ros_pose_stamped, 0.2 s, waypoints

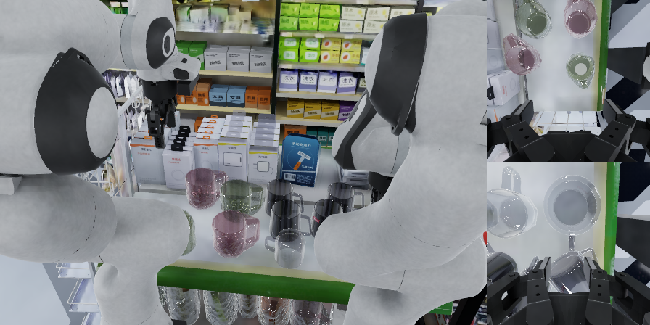R 312 -274 145, 1 0 -100, -100 6 -1, 41. L 336 233 328, 2 1 -100, -100 1 -2, 85. Camera -472 -45 838, 81 10 -58, 12 -99 0
right_pose: {position: {x: 0.3117, y: -0.2737, z: 0.1449}, orientation: {x: -0.687, y: 0.726, z: -0.001, w: 0.004}}
right_gripper: {position: 0.0406}
left_pose: {position: {x: 0.3362, y: 0.2335, z: 0.3280}, orientation: {x: -0.702, y: 0.712, z: -0.004, w: 0.013}}
left_gripper: {position: 0.0850}

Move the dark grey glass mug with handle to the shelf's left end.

right_pose: {position: {x: 0.3074, y: -0.2808, z: 0.1293}, orientation: {x: -0.691, y: 0.722, z: 0.001, w: 0.001}}
right_gripper: {position: 0.0407}
